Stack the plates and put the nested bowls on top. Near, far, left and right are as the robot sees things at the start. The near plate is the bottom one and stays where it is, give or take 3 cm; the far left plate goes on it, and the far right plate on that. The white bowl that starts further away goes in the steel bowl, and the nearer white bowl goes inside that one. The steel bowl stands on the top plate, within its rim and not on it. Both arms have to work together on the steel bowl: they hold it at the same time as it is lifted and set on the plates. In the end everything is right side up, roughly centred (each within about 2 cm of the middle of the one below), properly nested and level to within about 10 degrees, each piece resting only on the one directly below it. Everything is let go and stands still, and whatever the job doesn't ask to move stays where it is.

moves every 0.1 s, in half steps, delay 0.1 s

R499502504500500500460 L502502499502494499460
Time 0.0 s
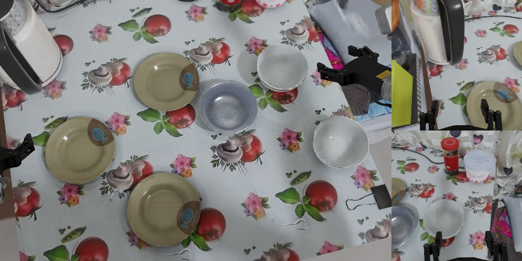C570 R569679354457559569586502551071e596671236 L411684313502560580600500498070e448676199

R496504507498500501460 L505504497507488496460
R493508513498498501469 L510510492512480491462
R492508519497498503487 L513514487515472487480
R491510520 L520518486516470483491
R491510522497498503500 L520518486519470482500
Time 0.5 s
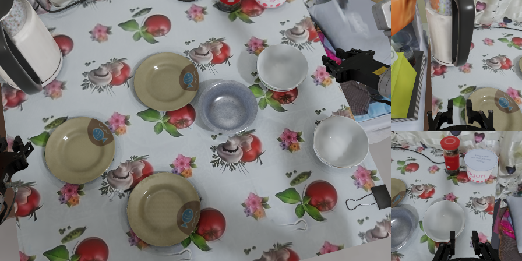C570 R568681357456559567585505552027e596671240 L413686311489551585598491517020e465678197

R491512520495498503500 L518520486518472477500e594490485
R491510520495498503500 L518524484516472475500e556486462
R491512520497498503500 L517528481512474476500
R491512520497498503500 L523532481509480471500
R491514520495498505500 L521532482505484468500
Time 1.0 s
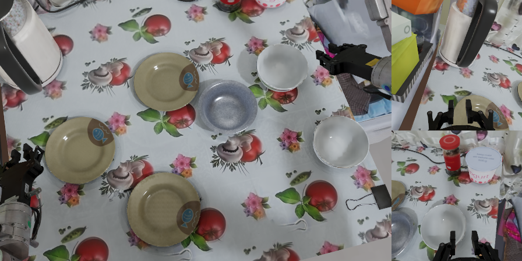C570 R566685362453560565585509553027e595671245 L416690308479542588588469536020e481676193

R491514520495498505500e484500525 L519536482500486467500e498494473
R492514519e482500523 L518536484494492466500
R487512520497498505500 L516534485487498466500
R490516518495498505500 L509526490485498468500
R492516519 L508522494483500469500e483512539
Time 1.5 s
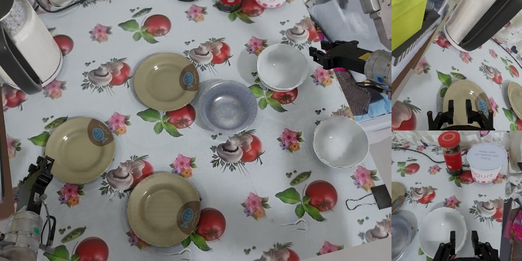C570 R564689366450561561583514553027e593670250 L422699304486552584571446545020e481675191

R492516517497498503500 L507520496480502471500e473512545
R492518515495498505500 L503520495478504472500
R492518515495498505500 L501518496475504474500
R494516517 L503528488469508474500e381504492
R494518515497498503500 L507528489466510471500e394500514
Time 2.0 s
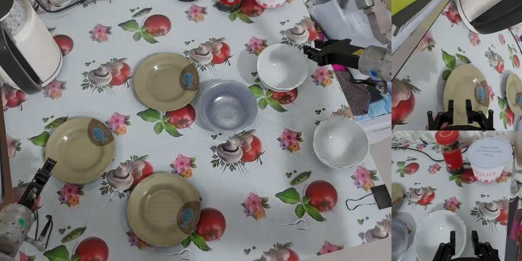C570 R563694370448562558582519554027e592669255 L424704303504567574556437555020e470677196

R493516513495498503500 L505528489465508473500e401496520
R496512509 L502518492474506481500e413492510
R496508507500498502500 L497514493480506489500e420486500
R497508505498498501500 L497514495483504492500
R499510506 L497514495483502492500
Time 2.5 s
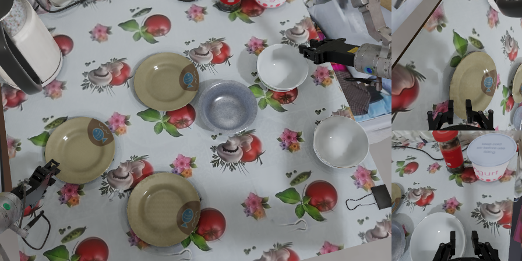C570 R561697372445562556581522555027e591668258 L426709301520579557548441565020e449676197

R499508506498500501500 L500510498486502490500e431476496
R499506504 L498506500493502494500e434474484
R497504503 L496510493490504498500
R497506505500500502500 L502512492487504493500
R497504503 L498506500493502496500e463482501
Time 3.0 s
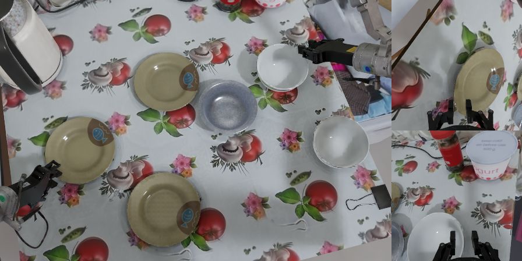C570 R561699373445563555581523554027e591668259 L427711300528583548545444570020e437672197

L496502501e474486496
L499504498
hold
hold
hold
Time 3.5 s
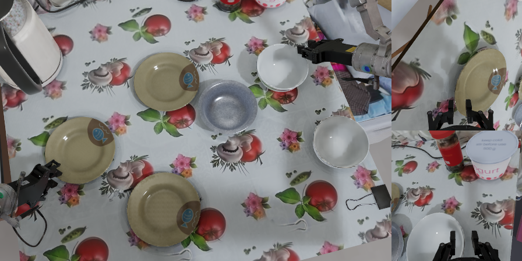C570 R561700374444563555581524554027e591668259 L426711300529584547545445571020e432670197

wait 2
R498510500 L500508502
R497520497 L501518504
R495532495 L506524510e478488497
R496540493 L511524515e468482497
R494536492 L504522509
R495530495 L508514510
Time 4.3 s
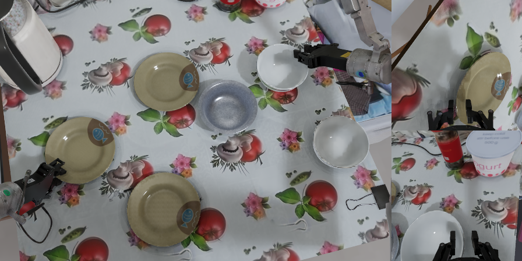C570 R560705373444562555581524554027e589668259 L427716302529584547544445571020e429668197

R497518495498500500474 L504504509500500500481e479488501
R499508496498500500474 L505502505500500498481e474482496
R500502498500498500486 L497500497498500501490
R500500498 L499500496498500501491
R500494498 L499498498507500496491
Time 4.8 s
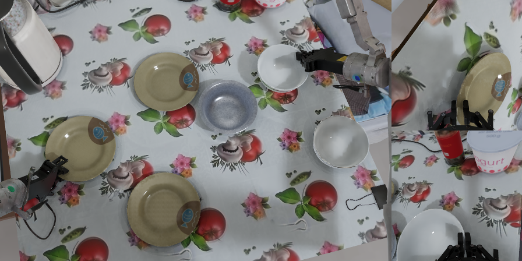C570 R559708373444562555580524555004e589668258 L428717304529583547544445571011e426666196

R500488498 L499494498517500490491
R500480500 L497494495524500485491e505496462
R502476500 L499492494527500482492e506494458
R502472500 L495492488527500482494
R502470500 L494490490529498480495
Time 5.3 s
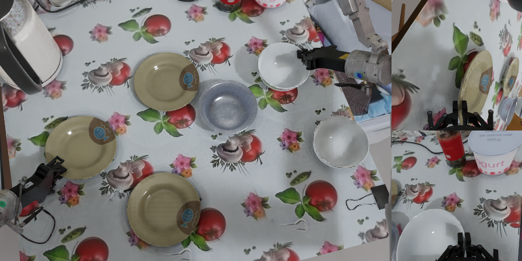C570 R559704373444563554580525554004e590668258 L428713305540565564536424555005e428665189

R501466502 L496482491530498478500
R501464502 L496474491529498480500e489482469
R500466502 L494468492525498483500e470470468
R500470502 L495474486515502489500
R500482502 L497484493508500494500
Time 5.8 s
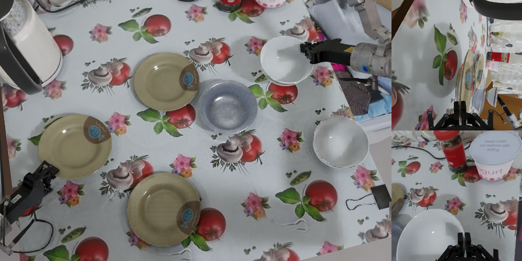C570 R559698372444563554580525554004e591668259 L428706303548542577522409535003e428663183

R501490502 L499494498
R501496502 Le493494496
R500496502 Le492494498
hold
hold
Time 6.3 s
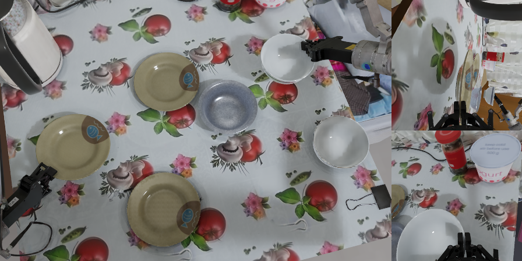C570 R559696373444563554580524555004e591668259 L427705303548540578521408534003e427662182

hold
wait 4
R492498492500504500498 L512502493500502500499
R484498482500508500498 L525502483500506500499
R467502466500514502498 L544504471500508500499e486476470
R457504455498518501498 L558504462500510500499e484470461
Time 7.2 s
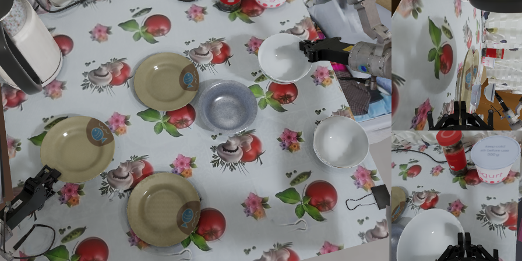C570 R558695371447562558583523551004e588669256 L431705301550538578521408532003e427661180

R462504462497512503498 L547508466498510501499
R461504464499510504498 L544506469498508501499
R460504460500516500498 L553502465500510502499
R460504462498512501498 L546502470500508500499e491476477
R456504459497512503498e462504452 L546502470499508498499e487474476
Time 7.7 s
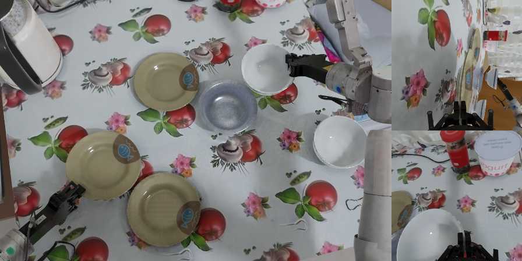C570 R549695362455562564589523540004e575673244 L444705293556539573524408530003e427657172

R459504457500518502498e456502442 L557506460498512501498
R460508460498510501498 L547504468498508501499
R460508460497510503498 L546500470498508500499
R459506457500516502498 L556500464500510500499
R458506461497512503498 L548502470500508498499
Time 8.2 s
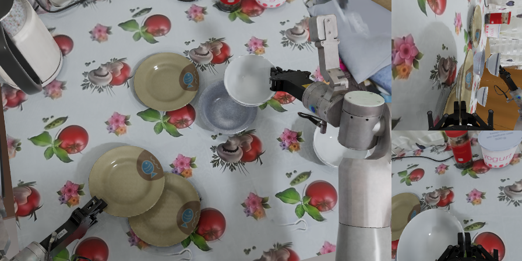C570 R540694354464562570593523528004e566673233 L456705285561540568527408529003e426653167

R467520464496508499498 L548504470499506498498e502486484
R472524471498508500498 L548504470500508500499e500486484
R472526471 L549504468500510500499
R484530480498502500498 L534508477
R489534487 L526514484
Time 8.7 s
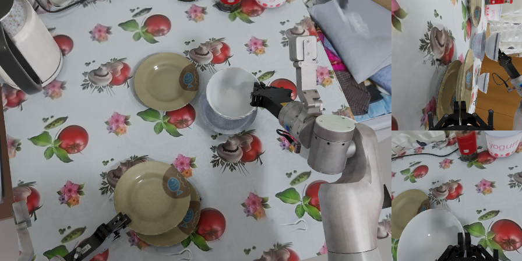C570 R533698347468562572595524521004e567673225 L468706278566539564529408527003e428650163

R492534490e532502493 L520514486498502500498
R494528492e541504499 L517510490
R501526494 L514510493
R501516494 L509506496
R501514494 L503506497
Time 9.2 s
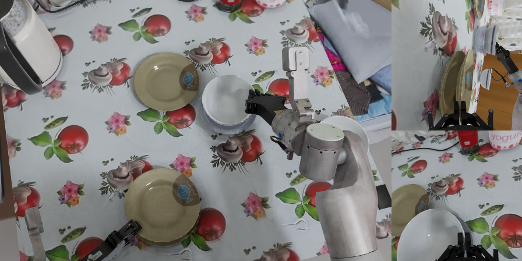C570 R531704346468562572595524521004e572673224 L472709275567540563529408527003e429650162

R501514496e535502506 L500508498
R499518496e545502509 L500512498
R504518499 L502512499
R502514499 L502510500
R500506500500500500514 L500506500495500505517
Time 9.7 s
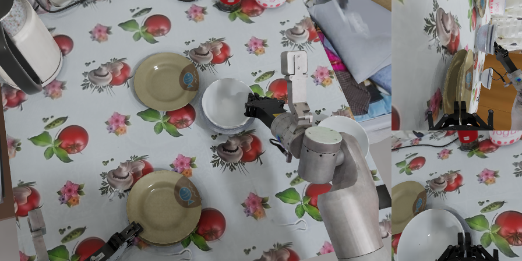C570 R531707346469563571595524521004e578673225 L473711274567540563529408527003e430651162

R500502498500500500511e533500510 L498502500491500510517
R500502498500500500508e533500510 L500496500494502507513
R506504499
R502504499
R500504498
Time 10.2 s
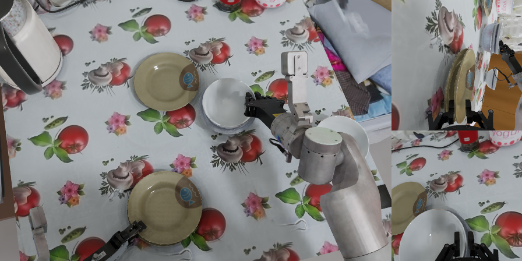C570 R531706346468562572595525521014e582673226 L473711274565545561532411531018e429651162

R500504498
R502504499
R500504498
R500504498
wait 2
R502494499 L495500497497500503500
R504484501 L491500494494500507500
R508470502 L489492487491500512500
R512462501e524498512 L486484482486500515500
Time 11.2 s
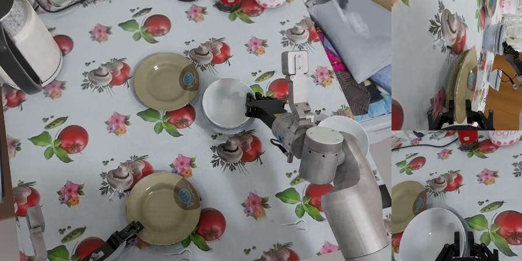C570 R531705345468563571595524521014e583673226 L471711274563550559537413534018e428650162

R528468496500498500513e545496509 L490468498489498512500
R545478492500494498513 L494458515492498508500
R559490487500494498508 L500472543494498507500
R561498484499494498500 L503488566496498507500
R542502487 L505492548
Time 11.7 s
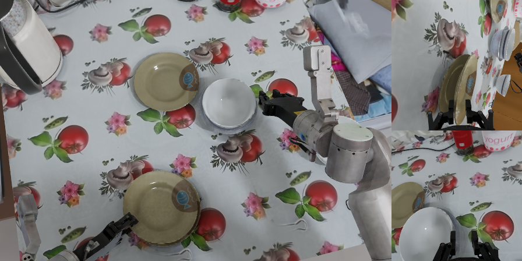C570 R540700343465563570594525524026e592672225 L469705278557562555544421543019e425649164

R540500489500498498500 L503496550500498502500
R545500484500494500500e554480488 L502506562495494505500
R542502489e551482493 L504500552
R544502488499496496500 L508496555498498501500
R549498485499494498500 L505504565493494503500
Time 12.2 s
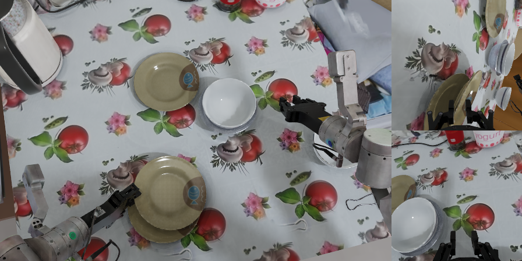C570 R550700340463564568593525527026e603668222 L470705290553565554545424547019e423656178

R542500489 L505498557
R542502487499496498500 L508498555498496501500
R547498484498492500500 L505506565495496505500
R544500490 L508498555497498503500
R542502487499496498500 L506500555497496503500e524526557
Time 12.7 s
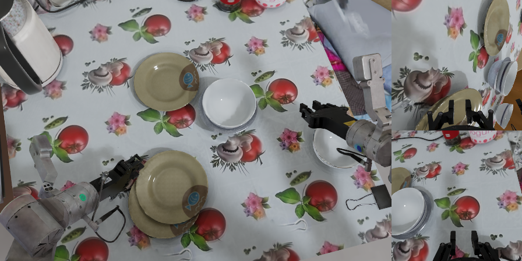C570 R561700337461565565592524532026e613662219 L470706305548570553546429552019e425664193

R547500482498494500500 L505506565493494504500e531528569
R544502488 L510500554496496501500
R542504487499494498500e539468493 L509498556498496501500
R547502484496490499500e545460492 L506508563492494506500
R544502488497494497500 L506502553495496503500
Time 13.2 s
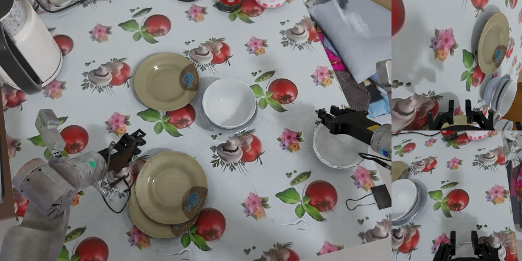C570 R571699333457566562590525536026e621656217 L470708319543575551547434558019e429668208

R542502487499496498500 L508500555495494503500
R545502484498492500500 L505510559492492506500
R542504487497494497500 L510502552495496503500
R537502490499496498500 L508504543495496503500
R529500490498494500500 L505506540495496505500
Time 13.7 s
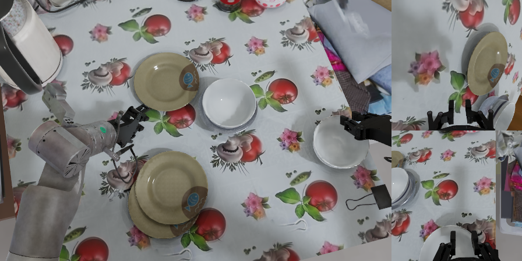C570 R581699330454567558588525541026e629648215 L471709333536580549547439564019e434668224

R529502490499494498500 L508504535495498503500e500484545
R522500493 L506504528495496503500e493484537
R520502494499498498500 L501506523495498505500
R514502495 L501504515
R511500496500498500500 L504502511
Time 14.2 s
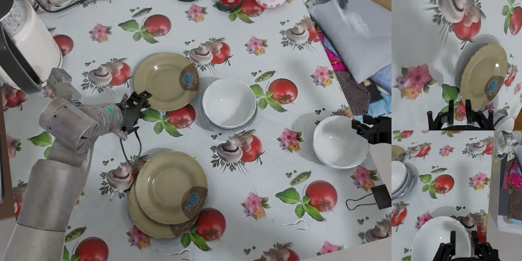C570 R586700328453568556587524544026e632644214 L471710339533582547547443568019e435666232

R509500498 L504504511498498501500
R511500498498498500500 L505504512
R509498498 L505502512e492488515
R509498498500498500500 L504504511498498501500e488486516
R509500498 L498504510
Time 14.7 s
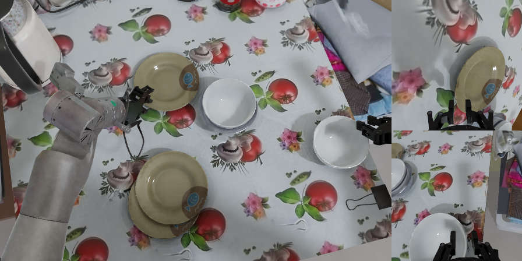C570 R588700327451568555586525545026e633642214 L472711343531583546547445569019e435664235

R506500499 L501502504
L502504500
L504504499
L504502499
L504502499
L504502501
hold
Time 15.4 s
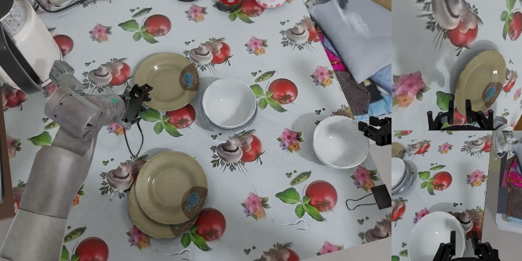C570 R589700327452568554586525545026e633642214 L472711343530584545547445569019e434663237

hold
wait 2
R499508498 L501510502
R499518498 L503520505
R497532495 L506526508
R495538497 L510528511
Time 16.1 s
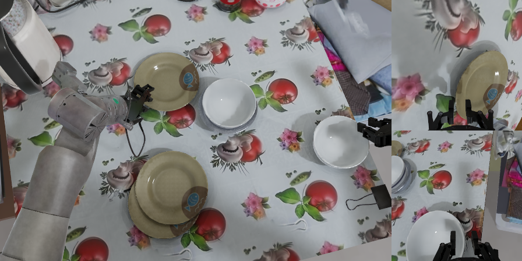C570 R589703327452568555586524546026e633642214 L473714345530584546547445569019e435663238

R495532497 L509520512
R497526497 L509514512
R498514500500500500475 L504506507500500500482
R500506502500500500475 L502502500500500500482
R500498502500500500486 L500500500500500500489
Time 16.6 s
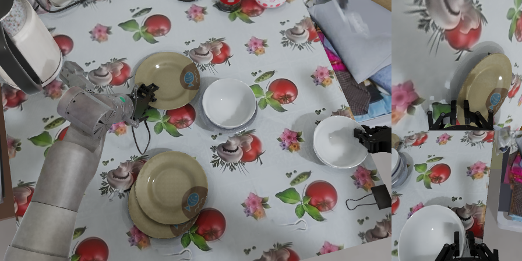C570 R588708326451569554585524546010e632643215 L474717347531584546546445569012e437663239

L498498500500500500489
R500490502 L498496500507500496489
R500484502 L500492498515500489490
R500474502 L496494493522500485491
R500470502 L494494492529500482492
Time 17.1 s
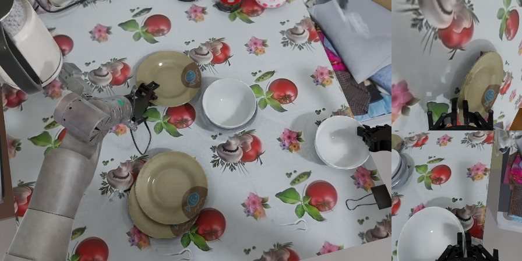C570 R588706326451569554585524546005e633643215 L475715348536577553543436564009e436665236

R500466502 L490494489529500482493
R498464501 L490494489527500480495
R498462501 L492484490527498480500
R500458502 L491478488527498482500
R500464502 L493470488524500485500
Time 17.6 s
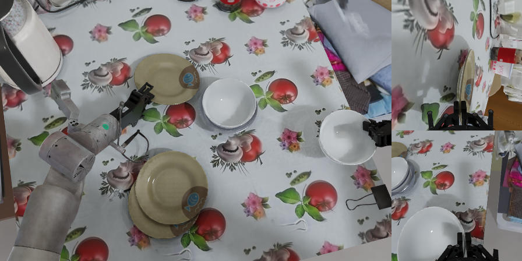C570 R588698326451569554585524546005e633641214 L475710347548551572528414542003e432668223

R500470502e495504497 L492468490520500486500
R498484500e495506497 L495480495510500492498
R497492503 L495498497
R498498501
hold
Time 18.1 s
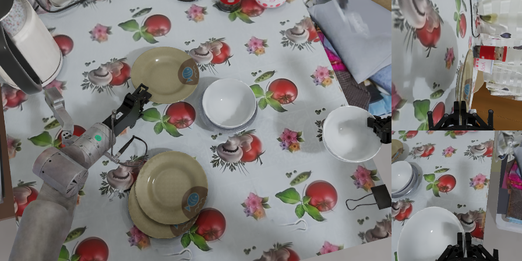C570 R589693326452569554585524546005e633641213 L474705346551539576522408533003e431668218

L496498499
L496498499
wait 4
R486498505 L494500490500504500498
R473496510 L489500479500508500498
R450490519 L477500466500510500498
R435488524500500502496 L472500452500514500498
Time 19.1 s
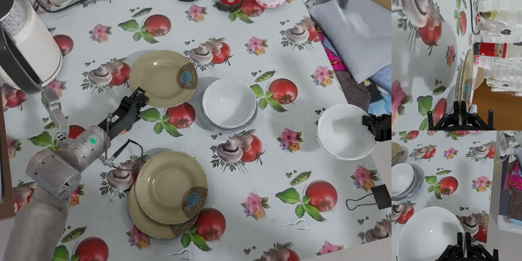C570 R585693328452569554586524545005e632644215 L472705343555539574523408531003e429667216

R448486521 L476502463500510502498
R447486523 L480502462500512502498
R441490525500500502496 L487498452500518500498
R444486520e492516535 L482502461500512502498
R445484522e493514537 L487502460500512500498
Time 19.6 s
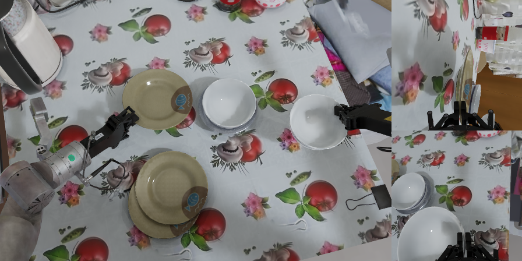C570 R571692333451569553586526545005e627652223 L468705331564539566527408528003e422663211

R441490523 L496500448500518500498
R446486520501498502496 L492504457500514502498
R445486524 L498502456500514500498
R439492525e479520546 L502502447500518500498
R444490520501498504496e492508541 L502504457500516502498
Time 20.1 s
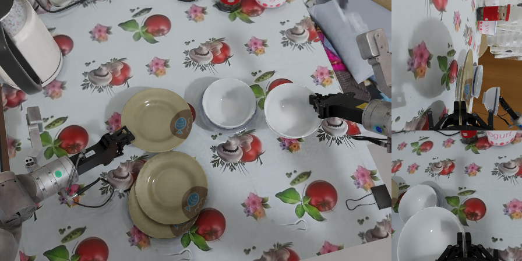C570 R557690338451569553586527544005e622657232 L467704319573538557530408524003e417659206

R449492523 L504504456500516502498
R445498526 L508502447500518500498
R446494520 L506504456498514500498
R444494522499500504496e484506543 L508504457498516500498e474470498
R439498525e482504551 L512502447500520500498e467464499
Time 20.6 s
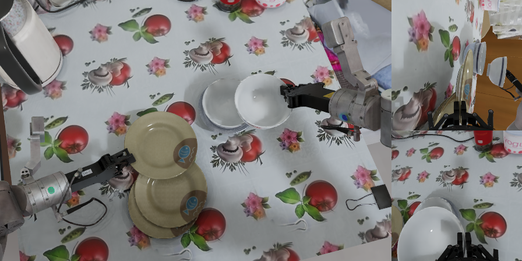C570 R543689342449568553585528545005e616662241 L469704308581538545533408519003e413656203

R454496522 L506504458499516504498
R454508522 L512506456500516502498
R452524520 L516506448500516500498
R463520510e496494526 L511506462498512500498e482474500
R482520506e514486518 L506512477500506500498e483476504
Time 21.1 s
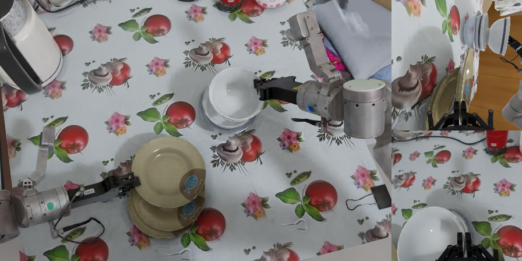C570 R531693347449568552584529545005e610663250 L472705296586538533536408514003e409650202

R498530508 L502514484
R499534504 L504516484500502502498
R500526502 L505514487
R500520502 L504512491
R500512502 L502508492e489486510
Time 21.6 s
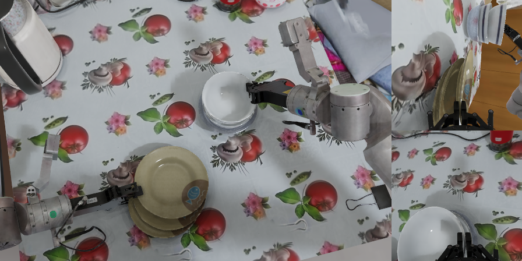C570 R529699348449568553585529545005e612662252 L473707292587539531537408512003e407647202

R502510500 L501510494e489486512
R502510500e510494502 L499510496
R502514500 L498510500
R504514501 L498510500
R504512501 L500510500
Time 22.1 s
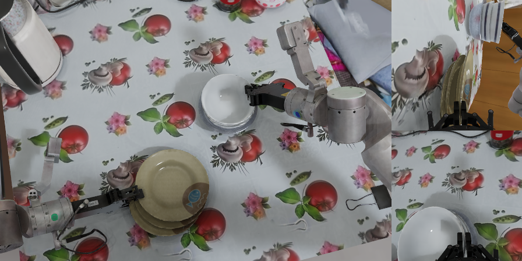C570 R528702348449568553585529545005e612661253 L473709291587539531537408513003e405645203

R502508500 L502506500
R504504499500500500514 L500504500496502507514e489486510
R502500499500500500509 L500504500494502515512e486478509
R504502499500500500506 L498500500497502512509
R504504499
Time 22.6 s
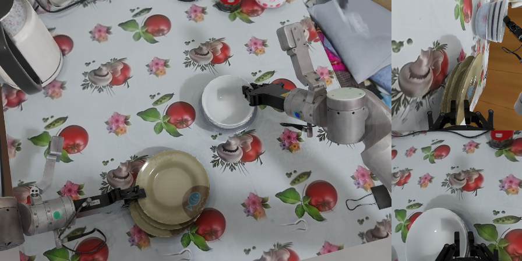C570 R528702348448567553584529545014e612661253 L473710291585545529542411515013e404644204

R504506499
R502504499
hold
hold
R504492501 L494502499499500504500
R504480501 L490502498498500508500
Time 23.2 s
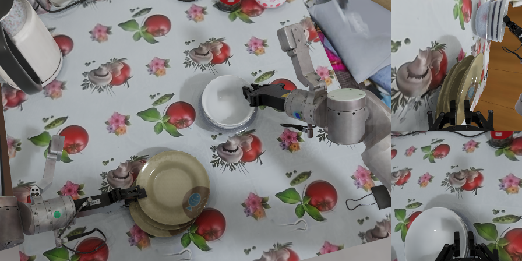C570 R529702348448568553584529545014e614661252 L473710291584546529544411515014e403642204

R515468499500498502507 L484494496495500513500
R523462497499498506507 L479486493494500517500
R544478488493498513505 L487466503496500516500
R557496476489498522500 L498454510498500510500
R563514478482498523500 L515462532
